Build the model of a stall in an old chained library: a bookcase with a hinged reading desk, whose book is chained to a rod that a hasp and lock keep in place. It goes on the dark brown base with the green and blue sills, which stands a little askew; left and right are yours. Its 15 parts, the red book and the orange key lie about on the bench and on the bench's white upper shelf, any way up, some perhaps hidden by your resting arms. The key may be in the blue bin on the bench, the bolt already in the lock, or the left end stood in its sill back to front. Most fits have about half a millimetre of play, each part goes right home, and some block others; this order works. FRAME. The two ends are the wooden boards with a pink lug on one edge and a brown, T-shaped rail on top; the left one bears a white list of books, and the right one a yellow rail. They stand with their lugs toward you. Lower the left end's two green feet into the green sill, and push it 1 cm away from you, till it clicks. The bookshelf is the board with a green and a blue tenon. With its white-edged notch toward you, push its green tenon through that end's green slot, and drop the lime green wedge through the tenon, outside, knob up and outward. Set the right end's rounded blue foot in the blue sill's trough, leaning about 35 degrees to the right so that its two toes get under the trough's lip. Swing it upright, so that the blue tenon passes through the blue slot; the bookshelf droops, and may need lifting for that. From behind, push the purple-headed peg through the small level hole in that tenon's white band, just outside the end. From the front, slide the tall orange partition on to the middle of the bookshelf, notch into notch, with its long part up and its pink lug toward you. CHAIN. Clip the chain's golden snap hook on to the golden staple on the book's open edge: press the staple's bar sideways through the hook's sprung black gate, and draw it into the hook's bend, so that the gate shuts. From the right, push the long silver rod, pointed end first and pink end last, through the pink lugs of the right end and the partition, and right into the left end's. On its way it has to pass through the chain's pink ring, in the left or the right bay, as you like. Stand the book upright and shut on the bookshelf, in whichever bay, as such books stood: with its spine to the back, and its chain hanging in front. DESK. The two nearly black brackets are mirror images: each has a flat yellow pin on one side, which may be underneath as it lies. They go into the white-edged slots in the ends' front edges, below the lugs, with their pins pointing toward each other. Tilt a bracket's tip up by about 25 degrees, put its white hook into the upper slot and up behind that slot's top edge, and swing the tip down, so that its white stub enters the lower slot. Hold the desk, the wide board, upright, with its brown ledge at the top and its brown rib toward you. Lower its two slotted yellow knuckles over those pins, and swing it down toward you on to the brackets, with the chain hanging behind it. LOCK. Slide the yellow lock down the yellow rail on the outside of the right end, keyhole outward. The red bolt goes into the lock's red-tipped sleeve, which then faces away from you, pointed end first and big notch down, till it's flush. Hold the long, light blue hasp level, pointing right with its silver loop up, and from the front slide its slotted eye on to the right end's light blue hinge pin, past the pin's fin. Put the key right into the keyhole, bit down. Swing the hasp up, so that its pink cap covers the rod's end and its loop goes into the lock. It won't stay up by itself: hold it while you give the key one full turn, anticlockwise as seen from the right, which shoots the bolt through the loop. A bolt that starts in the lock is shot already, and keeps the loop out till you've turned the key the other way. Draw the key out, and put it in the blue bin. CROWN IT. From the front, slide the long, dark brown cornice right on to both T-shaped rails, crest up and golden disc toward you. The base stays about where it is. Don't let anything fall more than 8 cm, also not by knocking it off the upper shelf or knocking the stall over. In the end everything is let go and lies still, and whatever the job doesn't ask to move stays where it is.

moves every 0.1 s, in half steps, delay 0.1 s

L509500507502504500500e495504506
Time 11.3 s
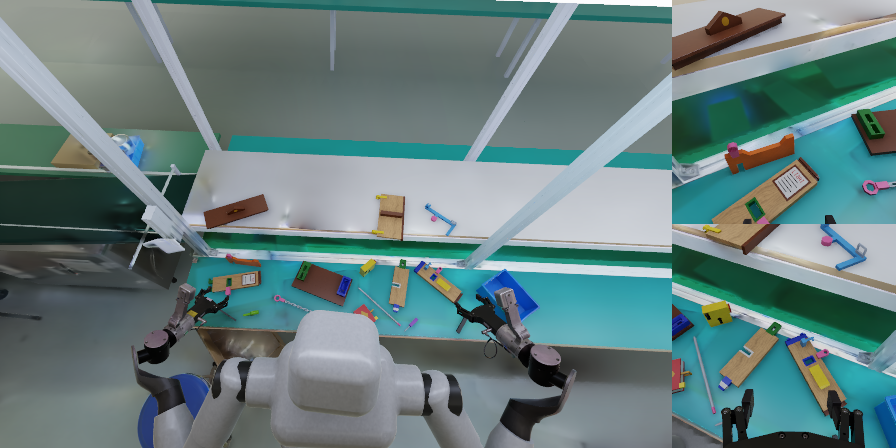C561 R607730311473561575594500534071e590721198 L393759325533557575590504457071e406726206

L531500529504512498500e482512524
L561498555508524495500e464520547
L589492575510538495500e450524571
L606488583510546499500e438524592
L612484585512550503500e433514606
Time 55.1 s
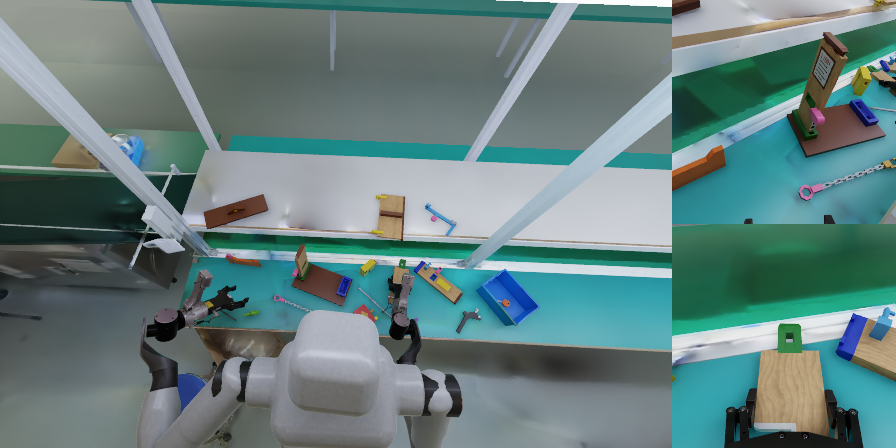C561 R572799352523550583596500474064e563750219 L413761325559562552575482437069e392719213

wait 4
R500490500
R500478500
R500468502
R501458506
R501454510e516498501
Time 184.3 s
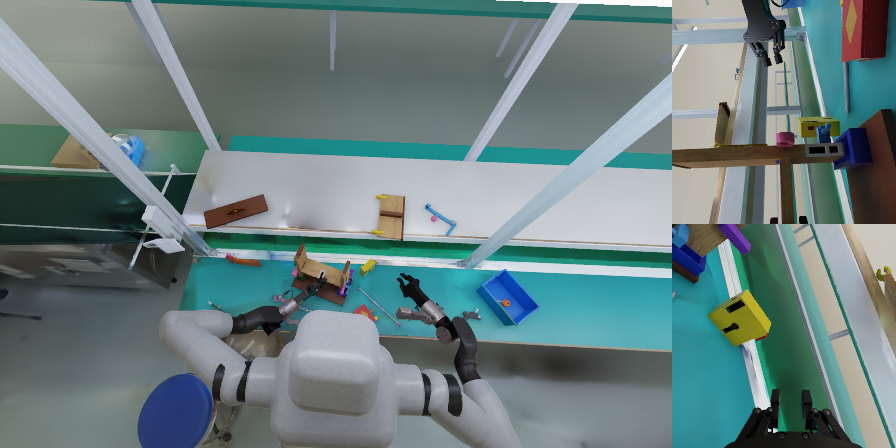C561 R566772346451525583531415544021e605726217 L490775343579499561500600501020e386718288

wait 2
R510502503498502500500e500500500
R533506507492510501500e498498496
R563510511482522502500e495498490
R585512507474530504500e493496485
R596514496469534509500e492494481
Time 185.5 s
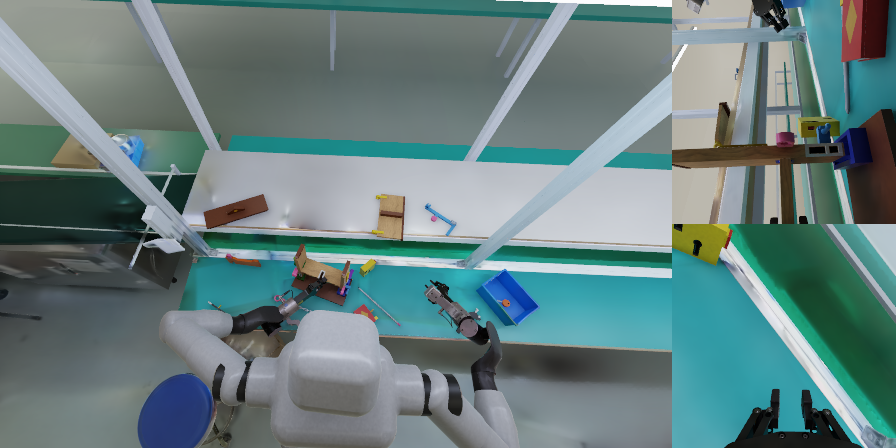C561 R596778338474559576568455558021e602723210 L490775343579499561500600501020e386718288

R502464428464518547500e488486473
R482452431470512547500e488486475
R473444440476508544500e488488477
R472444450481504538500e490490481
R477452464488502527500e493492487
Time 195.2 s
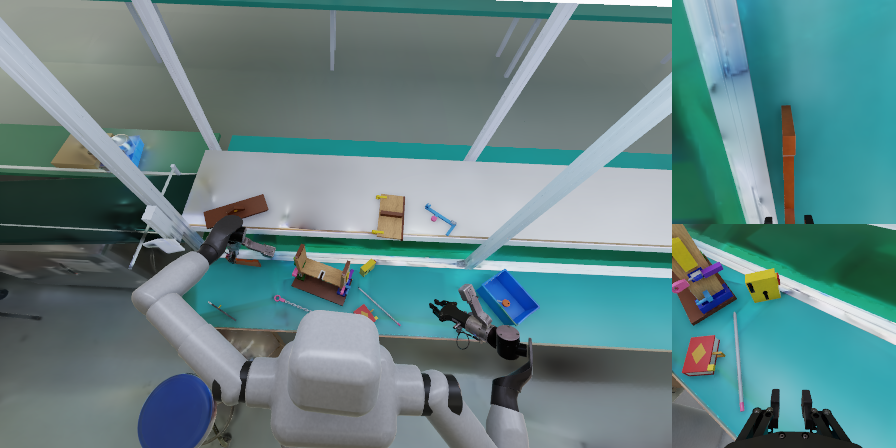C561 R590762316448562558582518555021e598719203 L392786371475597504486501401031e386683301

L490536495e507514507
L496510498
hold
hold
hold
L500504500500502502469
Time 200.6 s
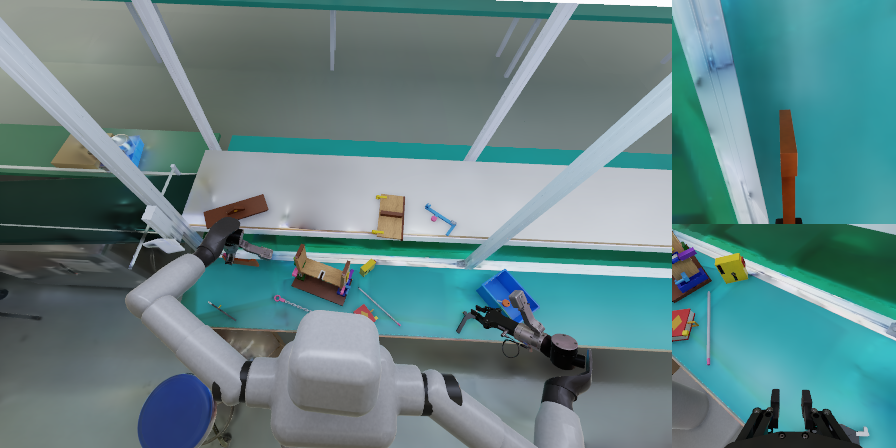C561 R625757309448562558582518554021e614696209 L391782367475597504486500401010e384681298

L496476480
L496478480
L498478480
L498476480
L498476480
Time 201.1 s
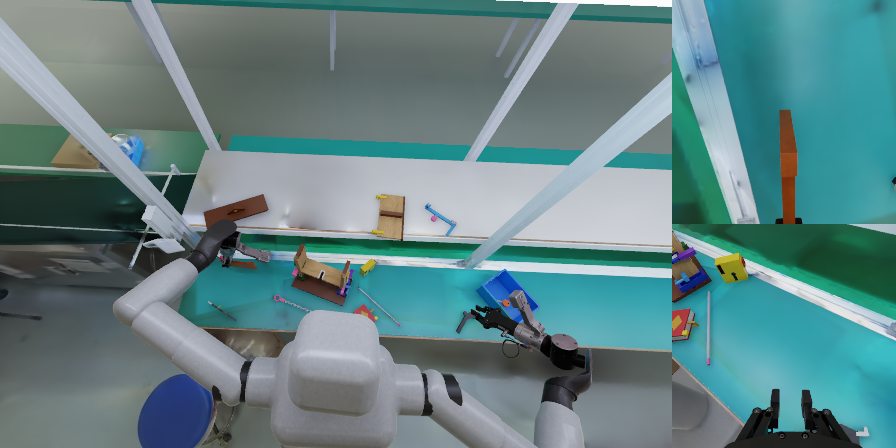C561 R625757309448562558582518554021e614696209 L390777362475597504486500401010e380678293

L497486490
L498494498
hold
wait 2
L528500498499506494491e500500500
L603502487494526480491e505502508
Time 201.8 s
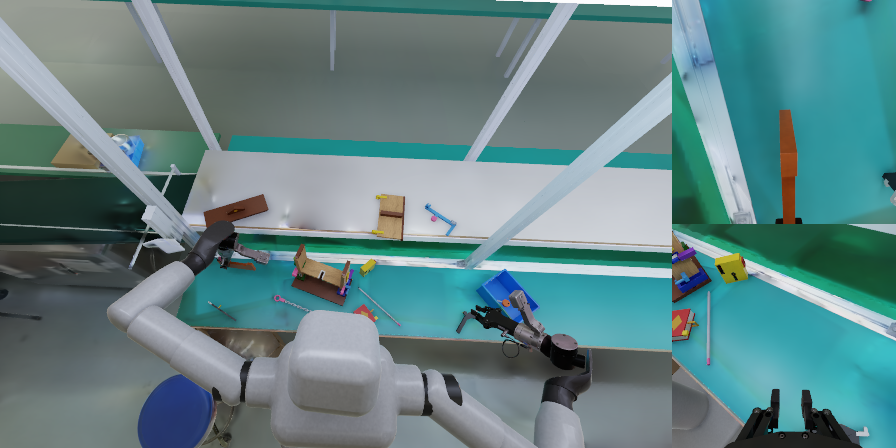C561 R625757309448562558582518554021e614696209 L391775360475597504485500401010e379678291

L698498465489550465491e510506517
L767484429484570451491e516510527
L795462380479584444491e519514530
L781438337479592444491e521518532
L738424307479592448491e521518530
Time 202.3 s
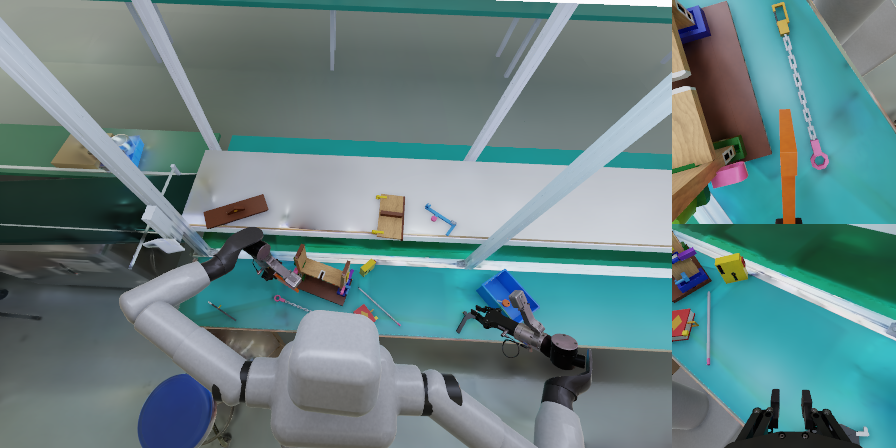C561 R625757309448562558582518554021e614696209 L449769340514599493435504424010e382680295

L678420304482582455491e520518526
L616430335487564465491e516514519
L561456394492538479491e509510511
L522484458497516490491e504504504
L507496489
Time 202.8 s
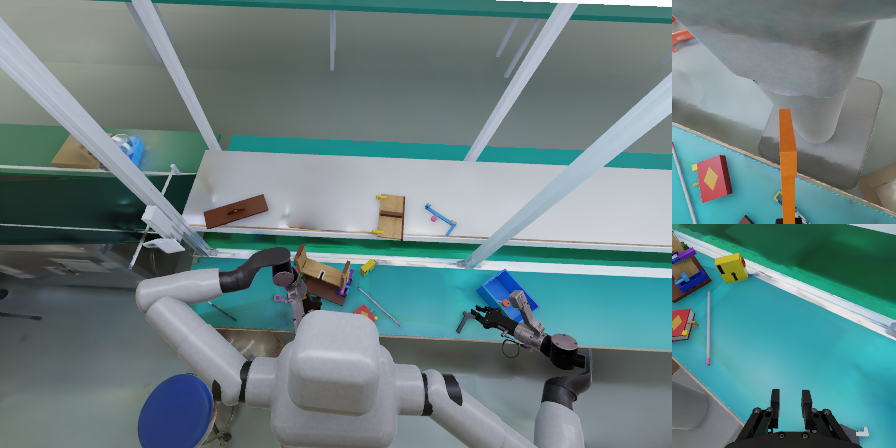C561 R625757309448562558582518554021e614696209 L483754302533589467408522468010e386683301

hold
hold
hold
L508504503500498498491e502504504
L529514512501496492491e509518509
L554530523505494484491e516538517
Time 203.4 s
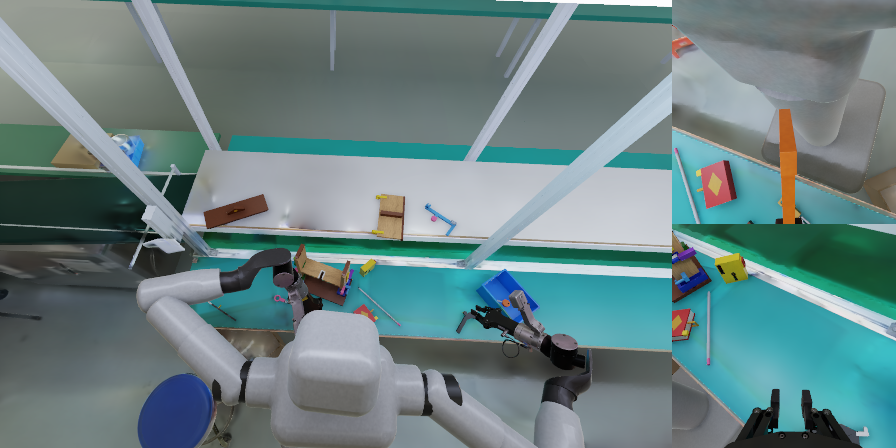C561 R625757309448562558582518554021e614696209 L485754302535588467409525468010e386685301

L579540529506490475491e522556520
L595546530505488469491e526572520
L605546529503486466491e531586513
L609544525503484464491e533594505
L606538519503484464491e532594495
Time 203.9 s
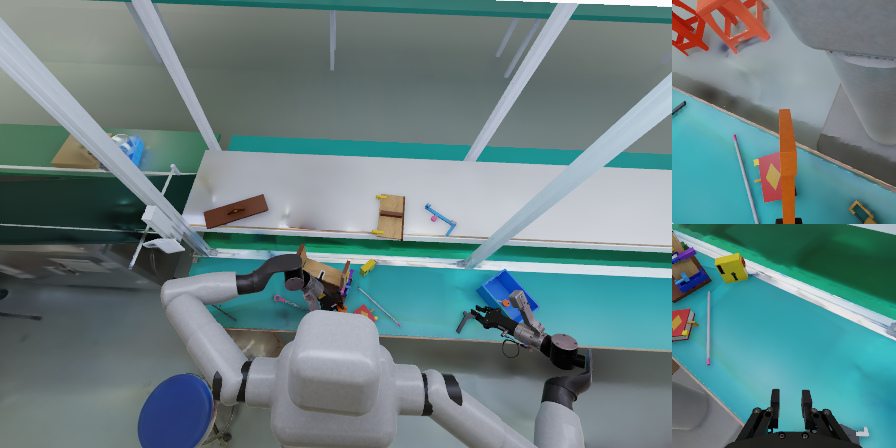C561 R625757309448562558582518554021e614696209 L508764312560577479422550462010e392700305

L593532512501484466491e531588487
L575526512499484470491e525576482
L555520507498486478491e518560480
L532512503499492486491e513538485
L514504499499496494491e505516494
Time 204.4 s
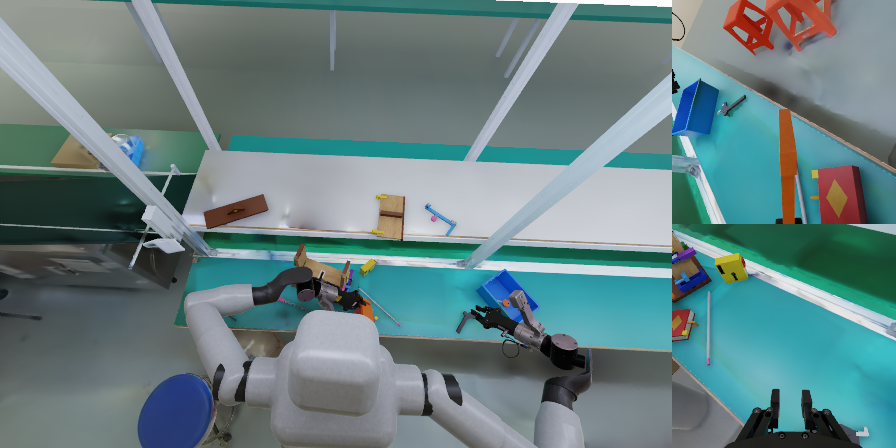C561 R625757309448562558582518554021e614696209 L528770316580559490443569455010e398718302

hold
hold
hold
hold
L506502505500496500491e504504500
L520512518502486498491e512512501
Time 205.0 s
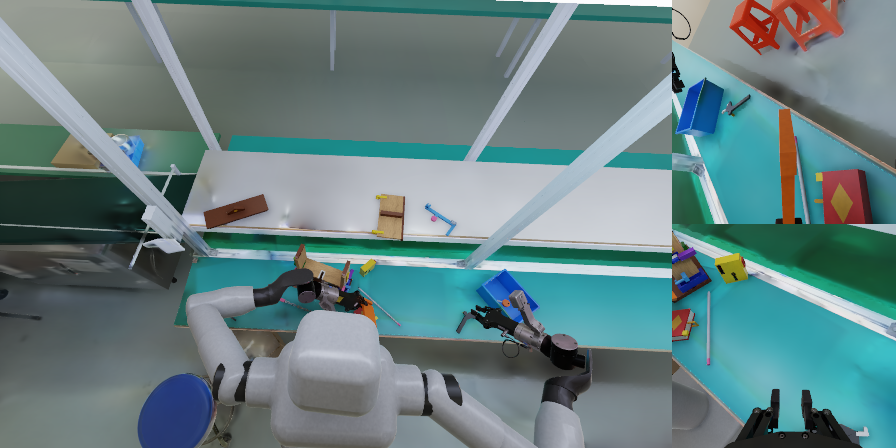C561 R625757309448562558582518554021e614696209 L529771316581558491445569453010e400720302

L533524537508474497491e522522502
L540534547512466497491e532532501
L543532551514460495491e538538499
L537528551518458494491e542540496
L528520548522460494491e541540492
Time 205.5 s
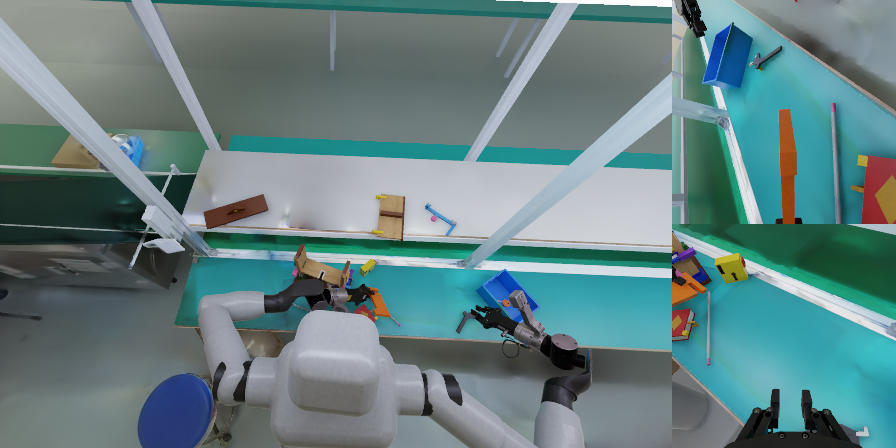C561 R625757309448562558582518554021e614696209 L538776329581554523464577448010e406727302

L519510538520466494491e539536491
L512504525516474497491e532528493
L507500513512484499491e520516496
L502502502504494500491e508506497
hold
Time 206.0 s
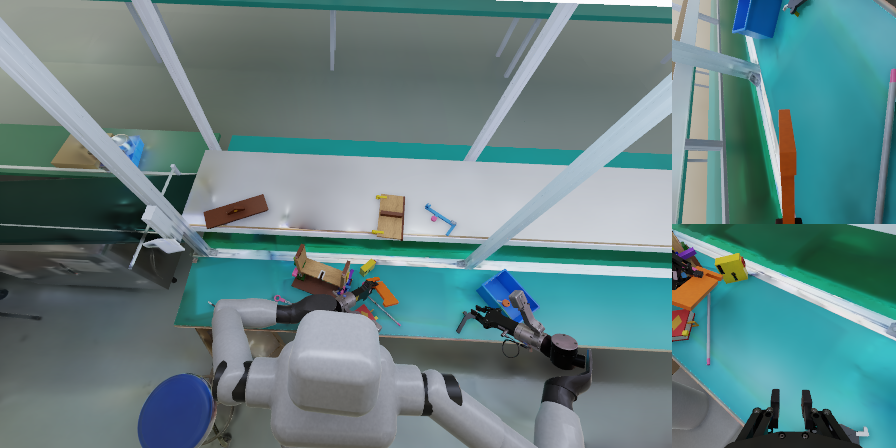C561 R625757309448562558582518554021e614696209 L541777338574545549479586454010e414734300

hold
hold
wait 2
R500500500500500500540
R500500500500500500540
R500500500500500500529
